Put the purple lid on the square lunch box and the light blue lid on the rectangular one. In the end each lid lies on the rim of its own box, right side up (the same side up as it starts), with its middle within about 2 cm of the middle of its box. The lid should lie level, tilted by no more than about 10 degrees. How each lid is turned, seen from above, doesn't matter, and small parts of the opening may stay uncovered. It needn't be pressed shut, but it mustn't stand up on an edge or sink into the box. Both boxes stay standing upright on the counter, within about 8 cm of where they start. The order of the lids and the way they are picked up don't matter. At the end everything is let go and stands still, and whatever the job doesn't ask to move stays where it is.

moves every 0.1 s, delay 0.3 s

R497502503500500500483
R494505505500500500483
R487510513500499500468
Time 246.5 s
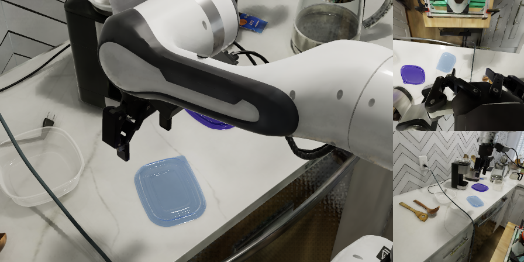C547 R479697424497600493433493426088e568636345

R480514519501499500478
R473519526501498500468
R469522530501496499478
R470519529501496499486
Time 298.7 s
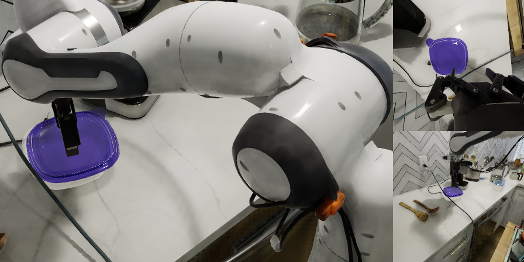C547 R441725453500600499532499405088e531635377

hold
hold
hold
hold
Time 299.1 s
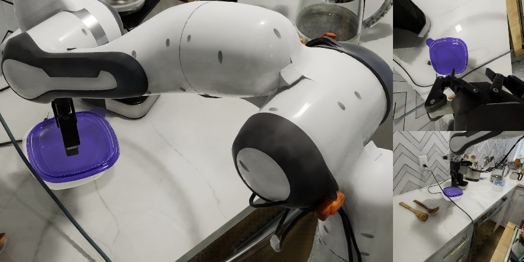C547 R441725453500600499532499405088e531635377

hold
hold
hold
hold
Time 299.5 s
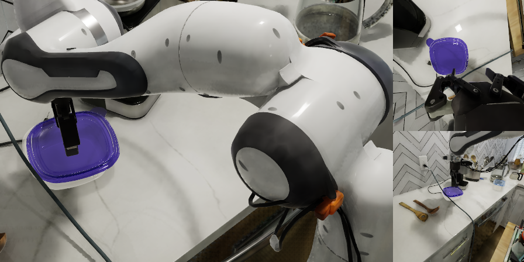C547 R441725453500600499532499405088e531635377

done
